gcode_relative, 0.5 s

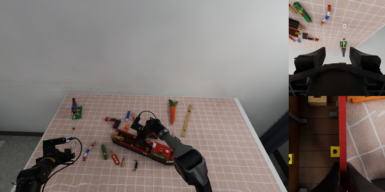R 429 13 42, 15 34 -93, 93 -36 2, 7. L 255 345 215, 68 13 -72, -19 98 1, 54. Camera -43 -37 890, 70 2 -71, 3 -100 0

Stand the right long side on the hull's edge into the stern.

T1 G91 G1 X1.1 Y-4.3 Z2.3 A0.2 B0.1 C-0.3 S21.9
T2 G91 G1 X29.4 Y-16.1 Z10.6 A-0.1 B0.3 C-3.0 S55.2
